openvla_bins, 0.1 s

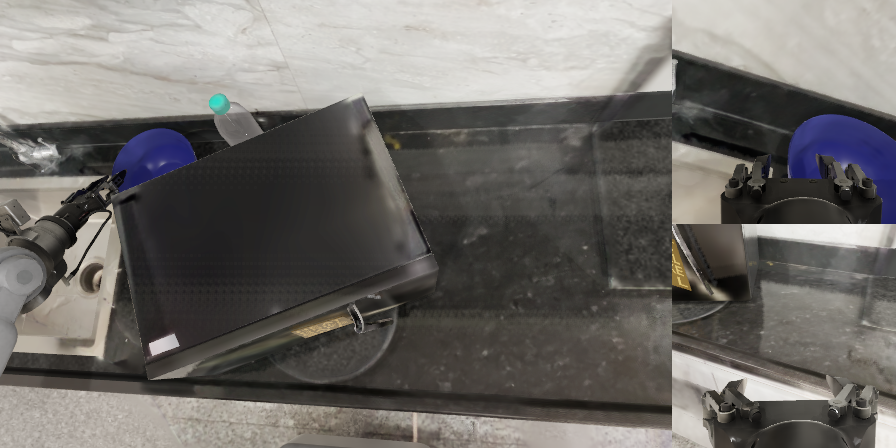R 364 378 638, -19 -58 79, 92 -39 -6, 88. L -453 -98 960, 20 -62 76, 90 -20 -39, 50. Camera 885, -17 -27 -95

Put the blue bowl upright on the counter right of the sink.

128 128 128 128 128 128 255 128 128 130 127 127 127 31
